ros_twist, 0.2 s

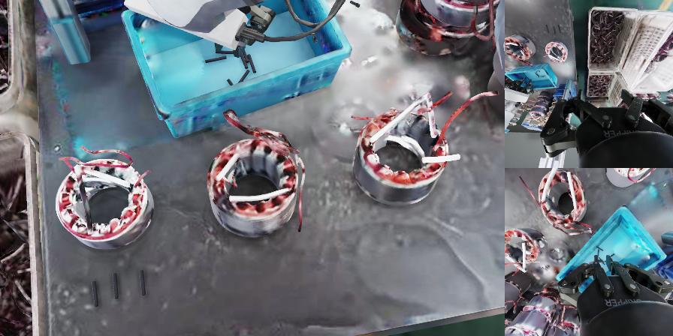R 540 -81 142, 0 -4 -100, 67 75 -3, 23. L 348 353 394, 47 0 -88, 2 100 1, 88. Camera -1 4 856, 44 -8 -89, -25 -97 -3

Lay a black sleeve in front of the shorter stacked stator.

right_twist: {linear: {x: 0.067, y: -0.042, z: -0.100}, angular: {x: -0.02, y: 0.01, z: -0.20}}
right_gripper: {position: 0.024}
left_twist: {linear: {x: 0.000, y: 0.000, z: 0.000}, angular: {x: 0.00, y: 0.00, z: 0.00}}
left_gripper: {position: 0.088}
